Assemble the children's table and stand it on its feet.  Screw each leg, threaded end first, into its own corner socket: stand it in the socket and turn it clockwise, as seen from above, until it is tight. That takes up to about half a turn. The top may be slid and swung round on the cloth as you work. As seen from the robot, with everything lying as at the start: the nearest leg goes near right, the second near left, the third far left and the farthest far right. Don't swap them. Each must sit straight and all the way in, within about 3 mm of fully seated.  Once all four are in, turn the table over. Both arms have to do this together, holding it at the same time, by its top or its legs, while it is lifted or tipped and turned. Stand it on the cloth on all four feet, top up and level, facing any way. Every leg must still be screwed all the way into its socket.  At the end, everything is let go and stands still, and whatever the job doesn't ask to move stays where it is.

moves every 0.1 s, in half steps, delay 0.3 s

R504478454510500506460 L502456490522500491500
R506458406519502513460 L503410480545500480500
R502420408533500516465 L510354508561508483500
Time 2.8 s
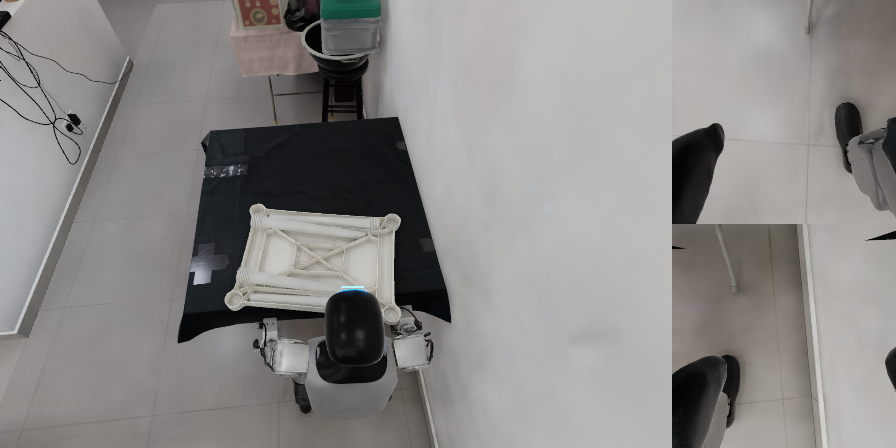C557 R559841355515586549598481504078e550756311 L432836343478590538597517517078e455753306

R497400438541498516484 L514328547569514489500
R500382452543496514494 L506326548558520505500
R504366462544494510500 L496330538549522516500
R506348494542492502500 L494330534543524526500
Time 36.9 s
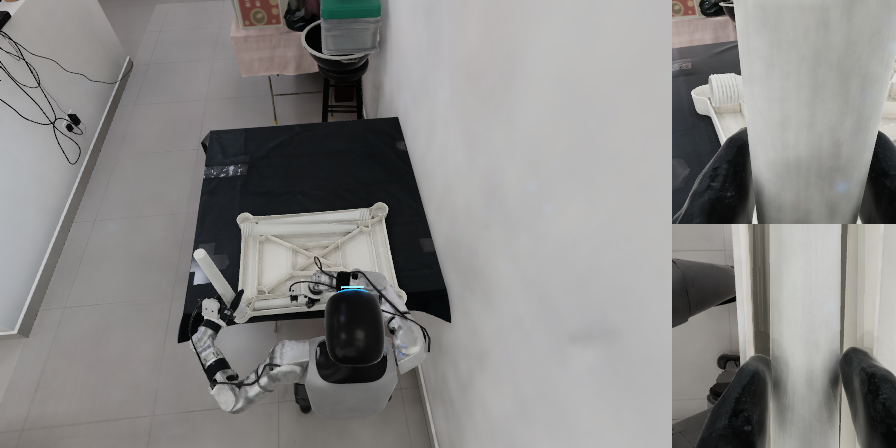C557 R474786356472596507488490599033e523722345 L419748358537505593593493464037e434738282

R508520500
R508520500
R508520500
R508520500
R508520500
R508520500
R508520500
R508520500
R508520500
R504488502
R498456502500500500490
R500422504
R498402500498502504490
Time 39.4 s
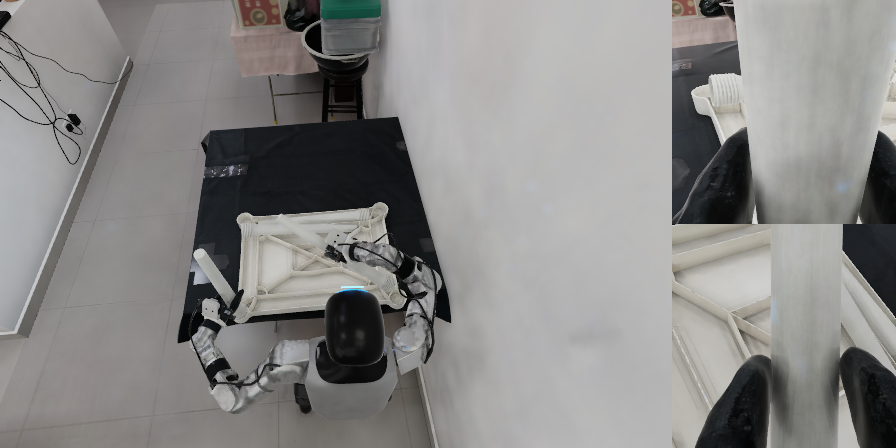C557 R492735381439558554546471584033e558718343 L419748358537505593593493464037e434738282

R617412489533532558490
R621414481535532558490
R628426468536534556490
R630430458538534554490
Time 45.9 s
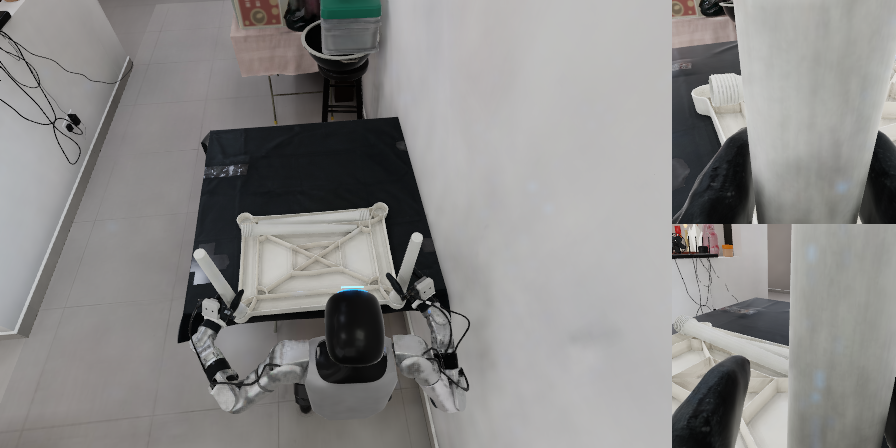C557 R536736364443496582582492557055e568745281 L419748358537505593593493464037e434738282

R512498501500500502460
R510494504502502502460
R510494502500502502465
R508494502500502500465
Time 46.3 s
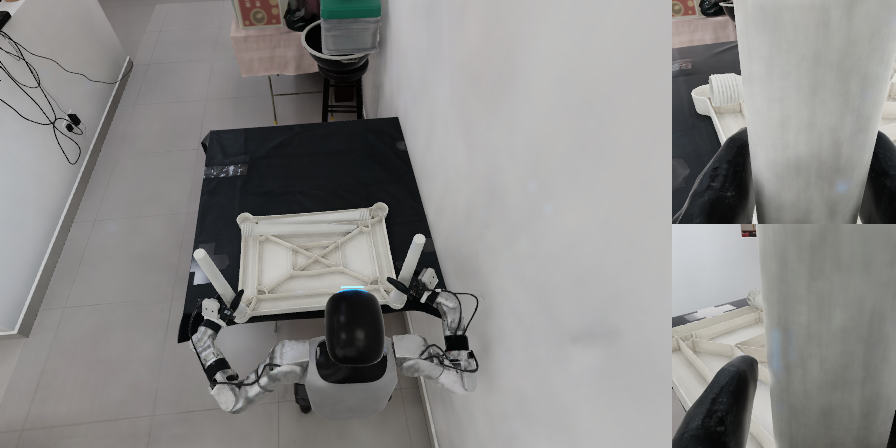C557 R535739362422502563563495578042e575743290 L419748358537505593593494464037e434738282

R512504507500526500465
R515514513500548500490
R513512513502560498490
R511514513498562496490
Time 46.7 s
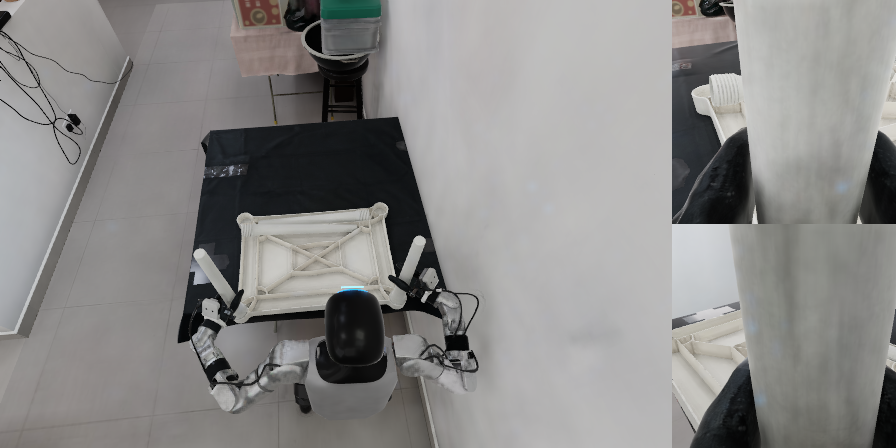C557 R536739363424501565565496576036e574743289 L419748358537505593593494464037e434738282

R514514511496564496490
R514516507494564496490
R514516505494564496490
R514516503492564496490
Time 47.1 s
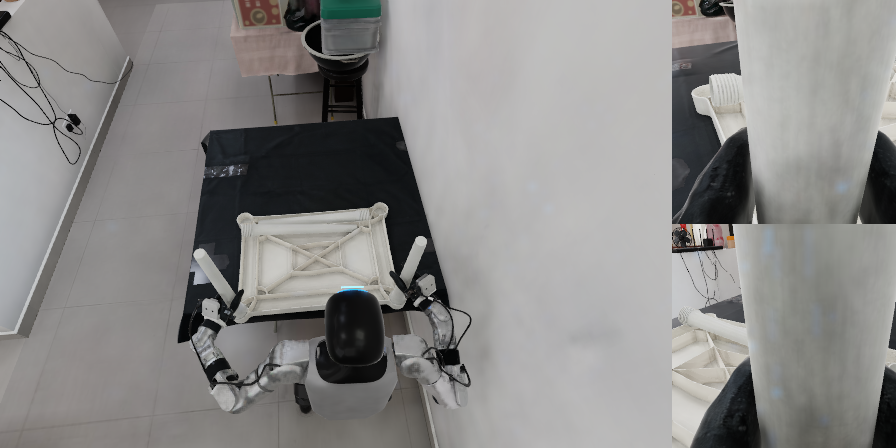C557 R539739366451498587587496549036e568746281 L419748358537505593593494464037e434738282

R514516501492564496490
R514516499492564498490
R512518497492564498490e453524514
R510518492492564498490e451524524
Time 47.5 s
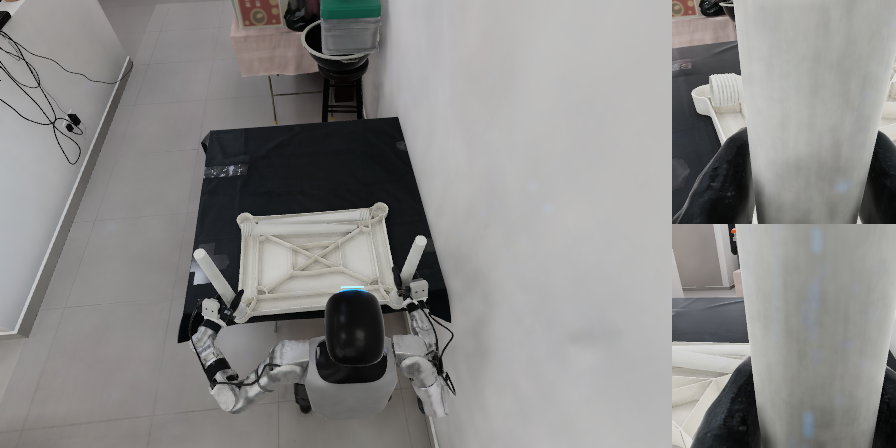C557 R542739370489498599599497511036e559750278 L419748358537505593593494464037e434738282

R508510490492562498490
R511502488492564500490
R504506490492540500490
R496506492494518498490
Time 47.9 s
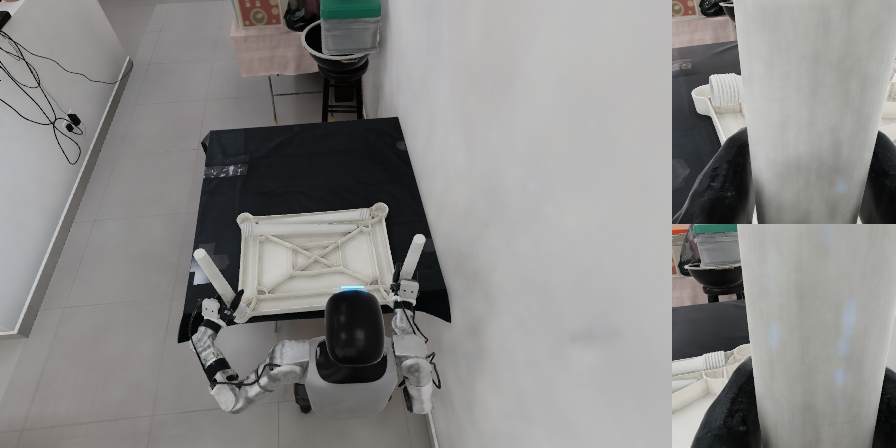C557 R547739371529498596596497471036e550755281 L419748358537505593593494464037e434738282

R494504494
R494504496
R494504498
R494504498
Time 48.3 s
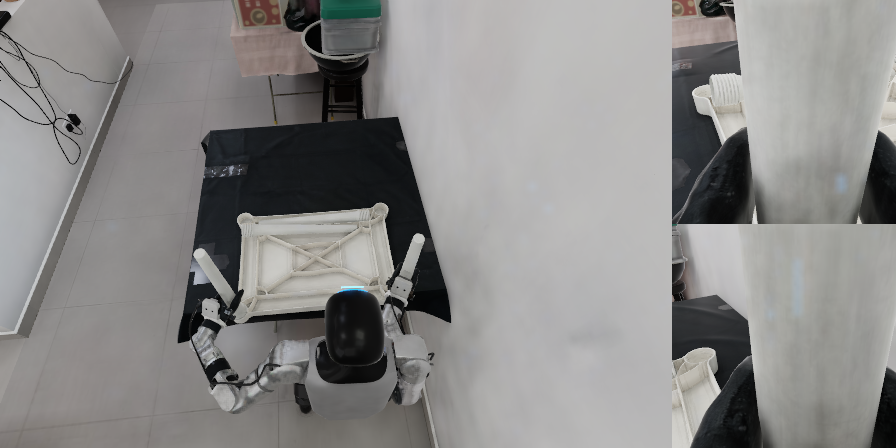C557 R550739371549501587587496451036e543757286 L419748358537505593593494464037e434738282

R494504498
R494504498
R494504498
R494504500
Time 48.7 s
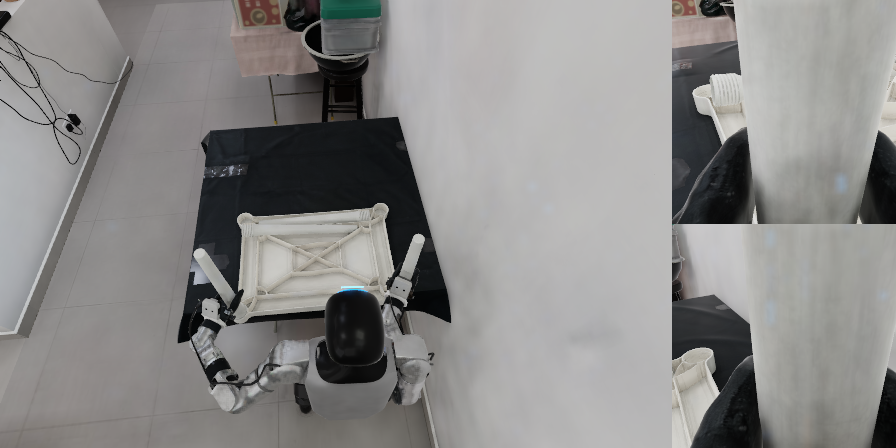C557 R550739371550501587587495450036e543757286 L419748358537505593593494464037e434738282

R494504500
R494504500
R494504500
R494504500498500500521
R494504500498500500521
R494502500500498500517
R498494498
R490492502504468500500
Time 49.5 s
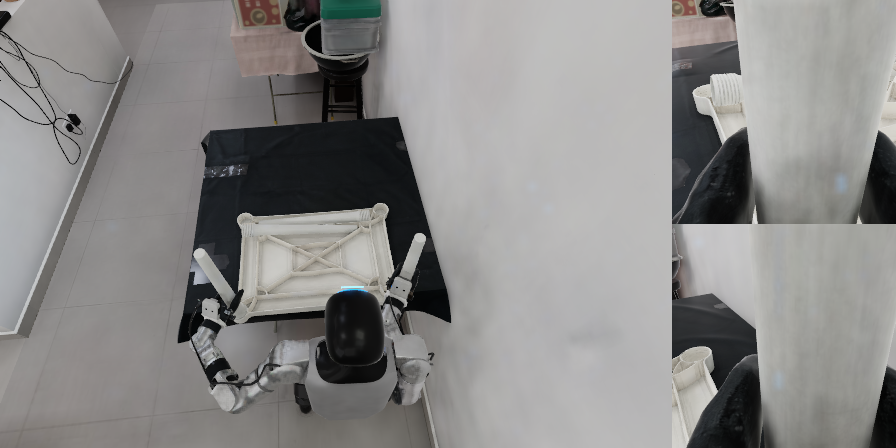C557 R549740371550502587587494450045e543757286 L419748358537505593593494464037e434738282

R482492503502436500500
R478488501502416504500
R476480499504412506500
R478474495508412506500
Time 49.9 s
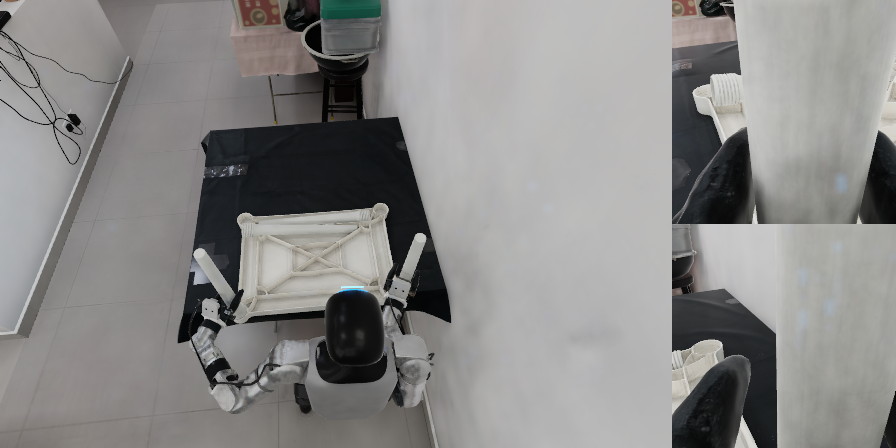C557 R547741370540503592592493460055e546756284 L419748358537505593593494464037e434738282

R482476493506412506500
R488482489504414506500
R493482488504414506500
R495484486504414506500e566464553
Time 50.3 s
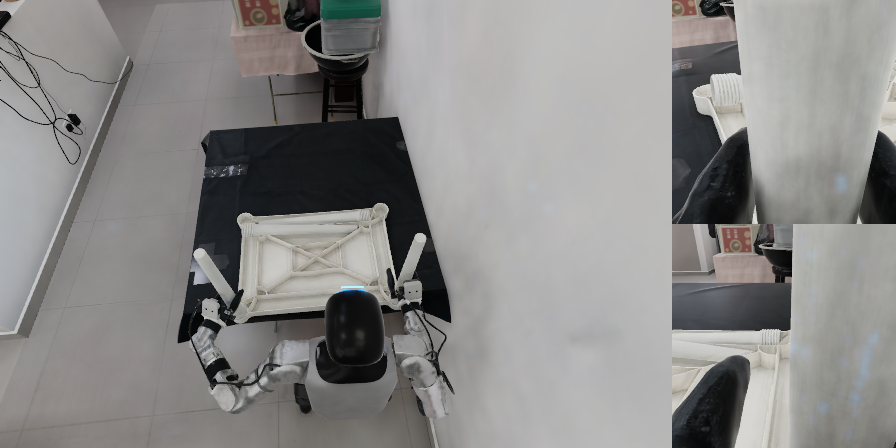C557 R540741368485504599599493515055e561749278 L419748358537505593593494464037e434738282

R499484484504414504500e557468571
R506486490502448504490
R510490496502480506490
R508490496502496504460
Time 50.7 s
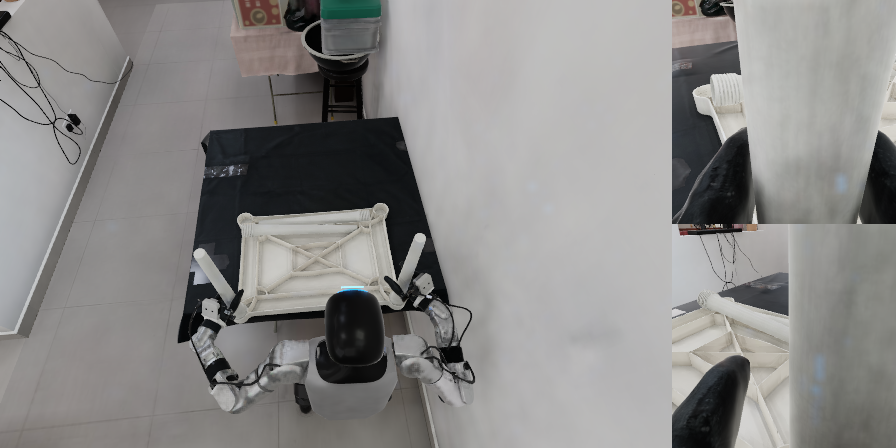C557 R535740363434504575575495566055e572743284 L419748358537505593593494464037e434738282

R508488500504500502460
R502488496504496502465
R502488496502496502465
R506494500502520500465
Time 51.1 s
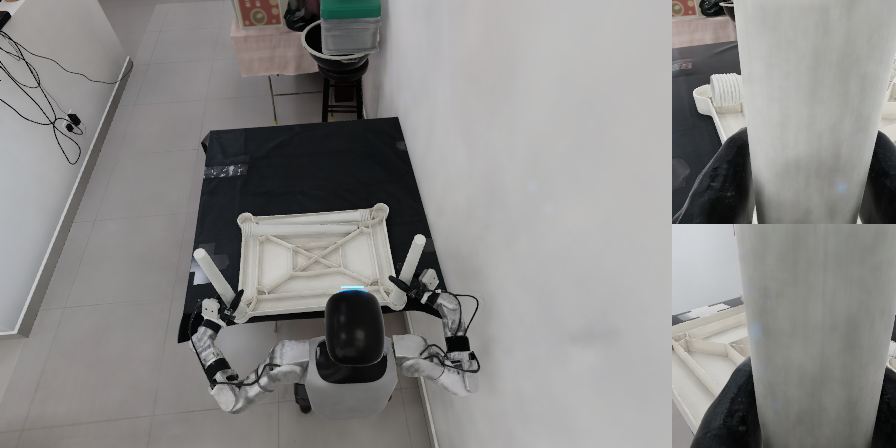C557 R536740362424503565565496576036e576741289 L419748358537505593593494464037e434738282

R510500506502542500490
R511498513504558500490
R513500515502562498490
R515500513502564496490
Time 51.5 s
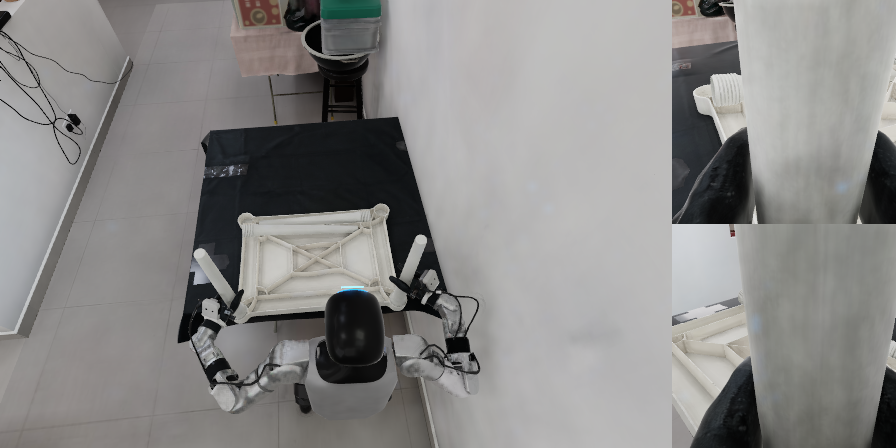C557 R537740362428502569569497572036e575742287 L419748358537505593593494463037e434738282

R516500511500564496490
R518502509500564496490
R518502507498566498490
R518502503500566498490
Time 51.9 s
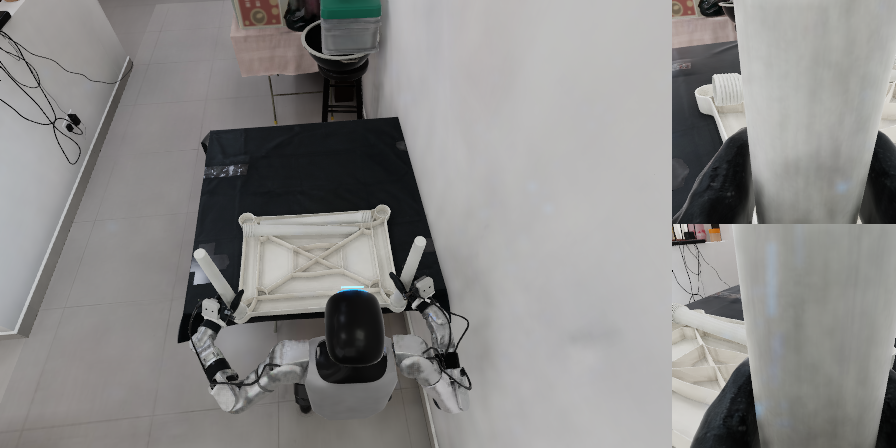C557 R539740366457501590590496543036e568745279 L419748358537505593593493463037e434738282

R516504499498564498490
R516500497498564498490e461526518
R514496495498564498490e462530532
R506498494498542498490
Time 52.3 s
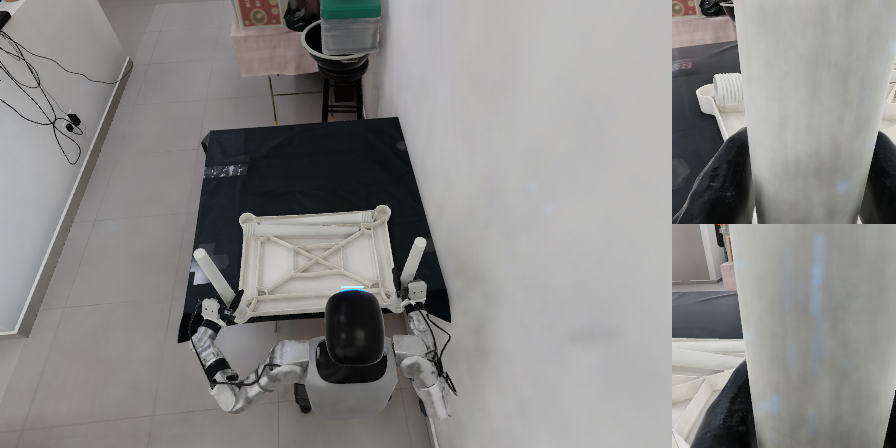C557 R543740369494501600600496506036e559749277 L419748358537505593593493464037e434738282

R500496494500520500490
R494496494
R494496494
R492494496
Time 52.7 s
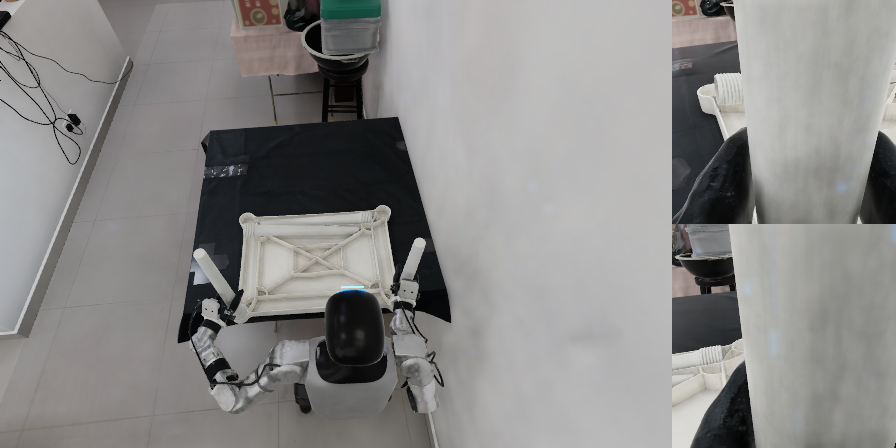C557 R547740370527502596596495473036e554754281 L419748358536505593593494464037e434738282

R492494496
R492496496
R492494496
R492494496
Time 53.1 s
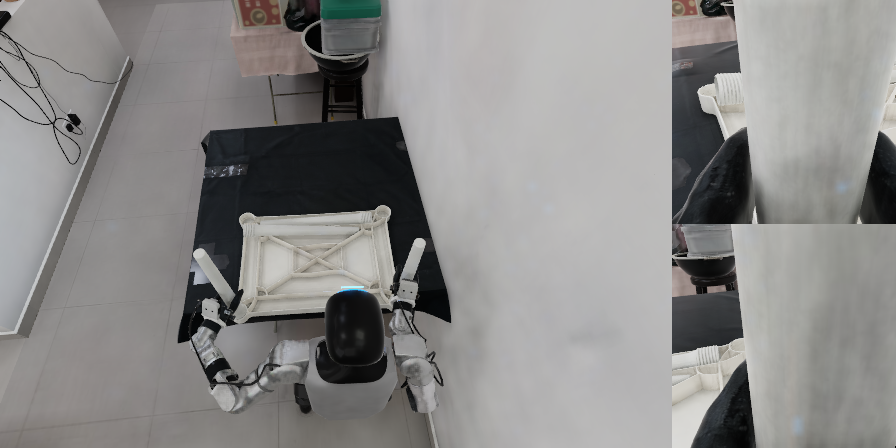C557 R547740370528502596596495472036e553754281 L419748358536506593593494464037e434738282

R492494496
R492494496
R492494496
R492494496
R492494496502498502515
R492494496502498502515
R492494496502498502512
R502490496
R498488490504488500500
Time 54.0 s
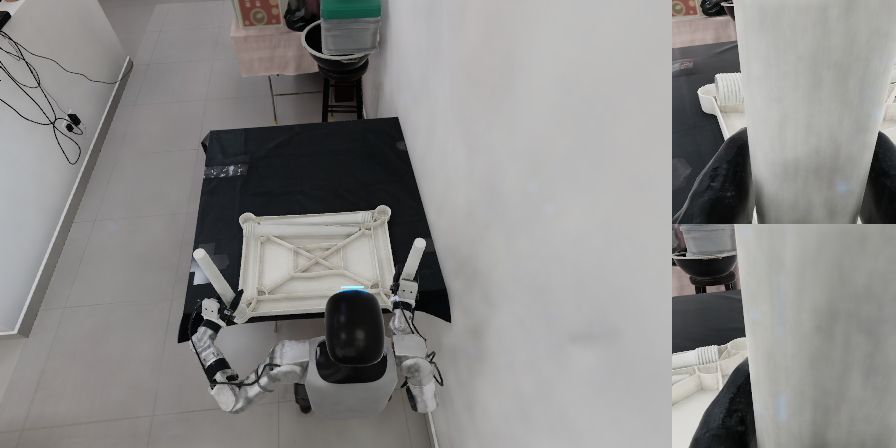C557 R547740370527502596596495473042e553754281 L419748358536506593593494464037e434738282

R491484486504472500500
R489478483504460502500e583442472
R489472485508458506500
R494474490508476508500
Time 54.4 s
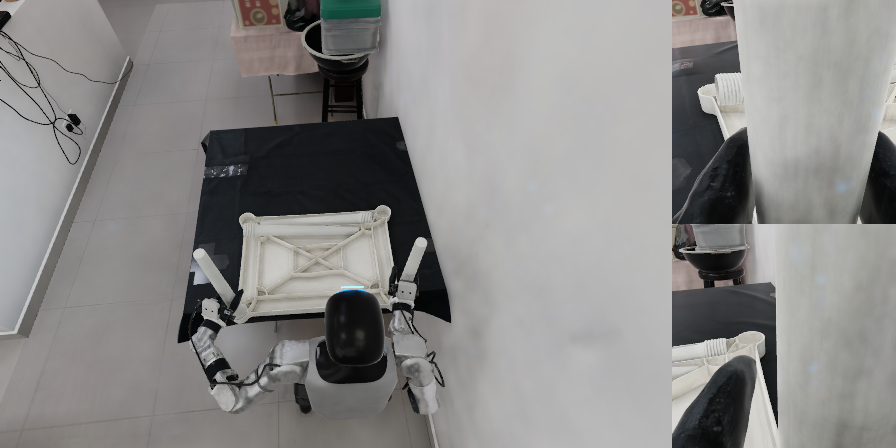C557 R545742369522504598597493478049e556752280 L419748358536506593593494464037e434738282

R502478496508490504500
R504488500504498500460e516490505
R504492500504500498460e518488505
R496494502504498500464
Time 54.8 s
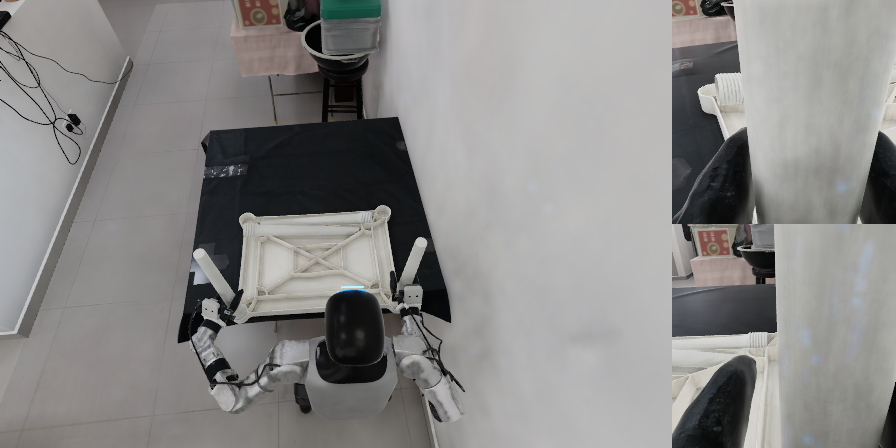C557 R542740366501503600600495499049e566744275 L419748358536506593593494464037e434738282

R496494502504498502465
R492488506502496500465 L494488496500496500490
R485480511 L488476491
R469480525502492502490 L477474483502490500490
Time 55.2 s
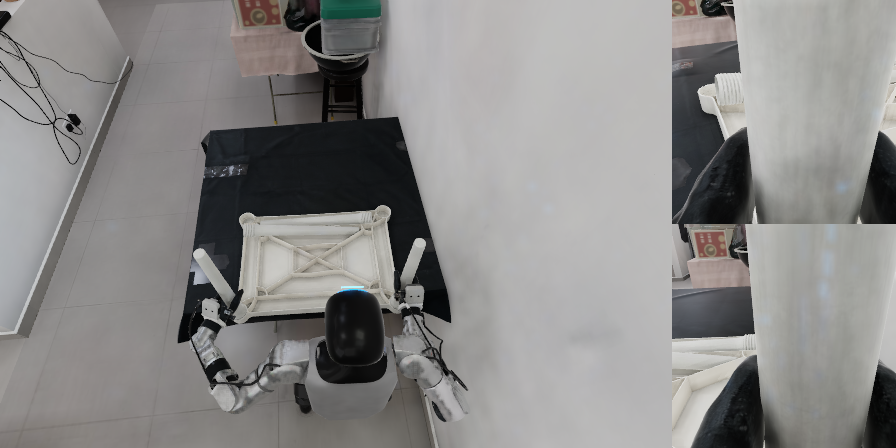C557 R544739366503503600600495497036e568743276 L419748358536506593593494464037e434737282

R455484532502488502490 L465476474504486500490
R438490543502484502490 L452482466506482500490
R428494553502482502490 L446484460506480500490
R419500562500482502490 L442488453506478500490
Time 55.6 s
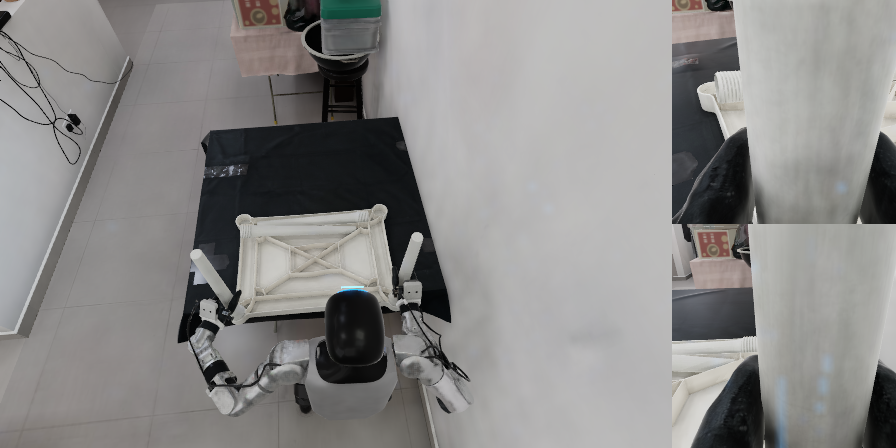C557 R541738369501503600600494499036e570744282 L416747356533508594594493467037e434736280

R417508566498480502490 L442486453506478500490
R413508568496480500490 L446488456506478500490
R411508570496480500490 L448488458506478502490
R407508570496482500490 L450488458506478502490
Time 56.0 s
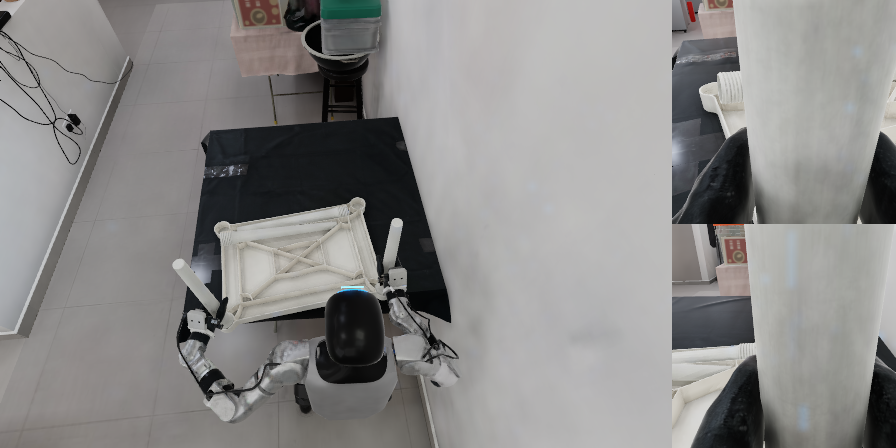C557 R529736378492501600599495509036e568750298 L407746349520508598598493480037e434735276

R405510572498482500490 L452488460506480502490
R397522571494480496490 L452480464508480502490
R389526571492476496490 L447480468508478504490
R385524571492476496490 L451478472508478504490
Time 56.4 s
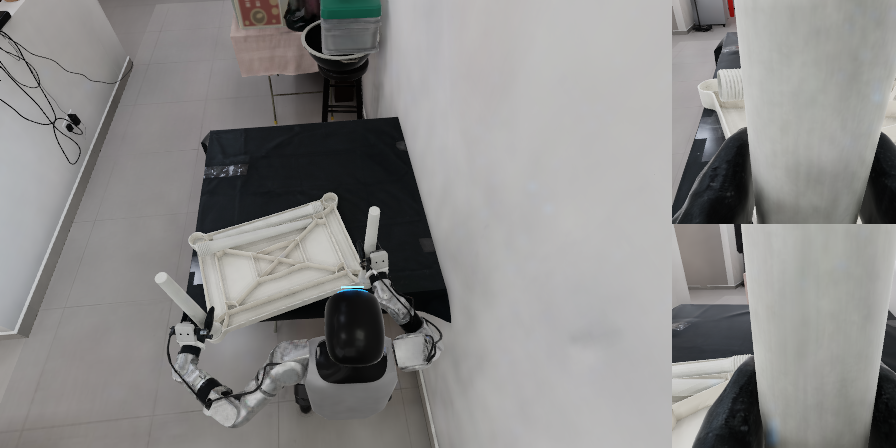C557 R515733390483498598598496517035e559752315 L397748342506509599600492495038e435734274

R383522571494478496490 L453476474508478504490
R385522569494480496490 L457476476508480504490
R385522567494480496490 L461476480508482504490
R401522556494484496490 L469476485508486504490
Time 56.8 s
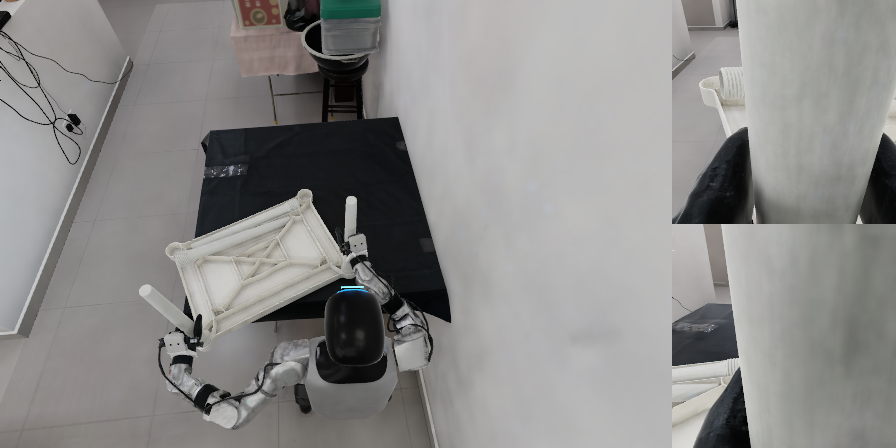C557 R497734403471499596596496528035e548749328 L389748336491509599599492510038e435734273

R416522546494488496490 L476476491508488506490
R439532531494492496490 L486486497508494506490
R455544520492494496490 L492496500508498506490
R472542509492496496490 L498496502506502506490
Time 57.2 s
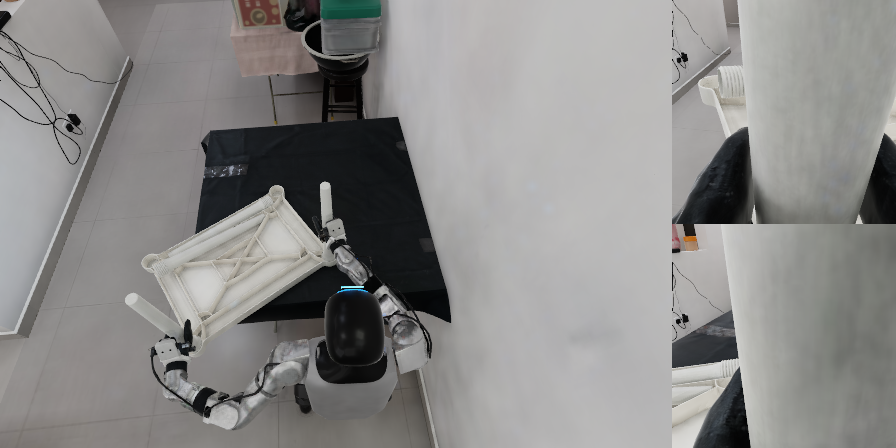C557 R480734414461498592592495539035e535741337 L381748331477509597597492523038e435734273

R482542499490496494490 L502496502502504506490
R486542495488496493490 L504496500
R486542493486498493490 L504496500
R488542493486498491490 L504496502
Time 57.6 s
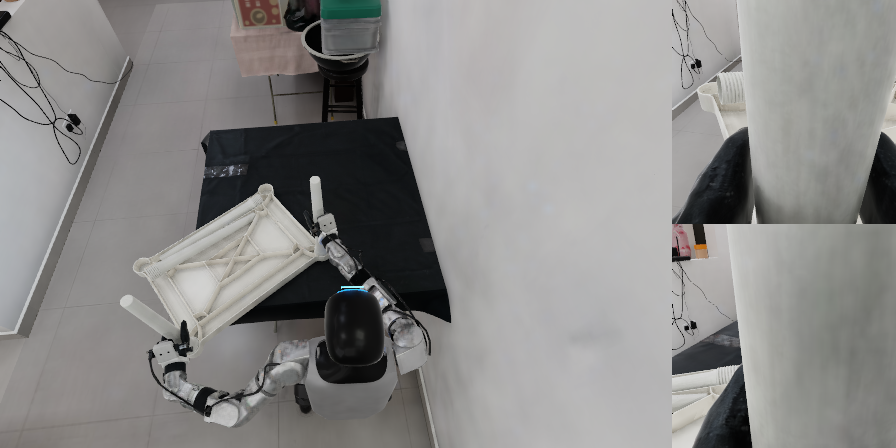C557 R474733418459495591591496541035e528736340 L379748330474506596596492527038e435735275

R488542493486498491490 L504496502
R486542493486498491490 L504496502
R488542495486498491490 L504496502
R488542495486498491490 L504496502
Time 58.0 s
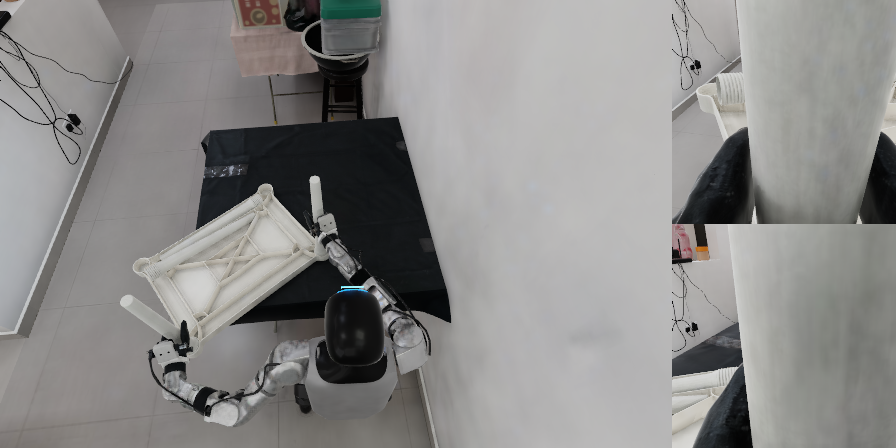C557 R474733418459494591591496541035e528736340 L379748330474506596596493526038e435735275

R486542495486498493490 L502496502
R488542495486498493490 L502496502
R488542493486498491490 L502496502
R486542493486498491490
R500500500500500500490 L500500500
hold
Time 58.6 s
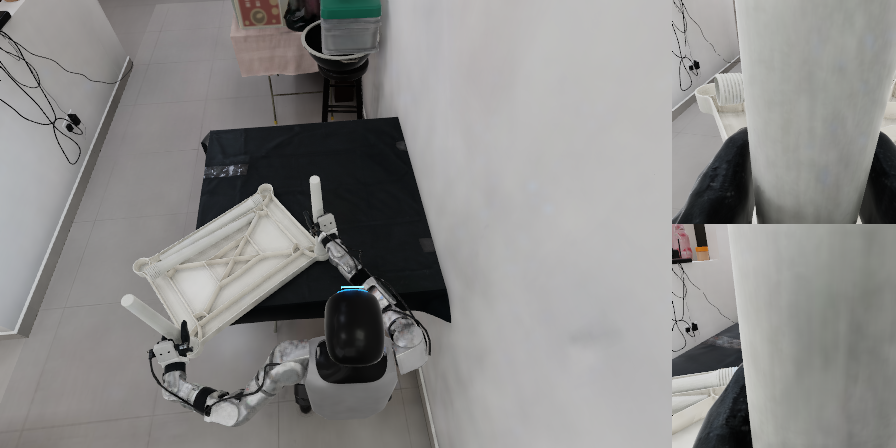C557 R474733418459494591591496541035e528736340 L380748331475506597596493526038e435735275

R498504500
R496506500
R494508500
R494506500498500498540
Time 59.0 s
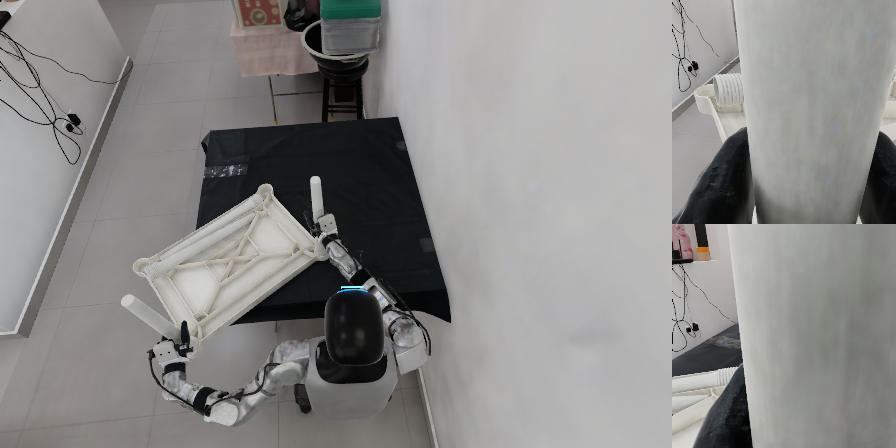C557 R474733418458494591591496541035e528736340 L380748330476506597597494525038e435735275

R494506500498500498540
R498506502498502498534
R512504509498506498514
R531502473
